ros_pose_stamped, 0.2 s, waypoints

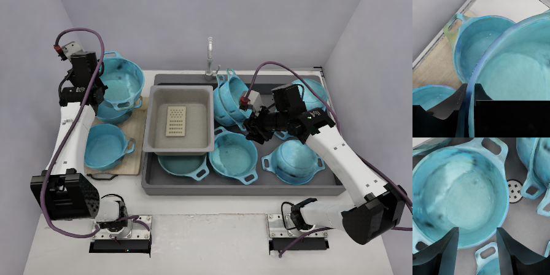R 256 -136 229, 37 60 -71, 88 -47 6, 38. L 389 394 297, 71 48 -51, 60 -80 7, 8. Camera -190 30 975, 50 -2 -87, -1 -100 2
right_pose: {position: {x: 0.2556, y: -0.1363, z: 0.2294}, orientation: {x: -0.787, y: -0.485, z: -0.340, w: 0.173}}
right_gripper: {position: 0.0379}
left_pose: {position: {x: 0.3890, y: 0.3941, z: 0.2972}, orientation: {x: -0.820, y: -0.290, z: -0.476, w: 0.125}}
left_gripper: {position: 0.0084}

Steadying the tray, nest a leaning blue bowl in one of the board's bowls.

right_pose: {position: {x: 0.2706, y: -0.1472, z: 0.2076}, orientation: {x: -0.838, y: -0.403, z: -0.329, w: 0.166}}
right_gripper: {position: 0.0391}
left_pose: {position: {x: 0.4047, y: 0.4247, z: 0.2608}, orientation: {x: -0.786, y: -0.381, z: -0.465, w: 0.142}}
left_gripper: {position: 0.0000}
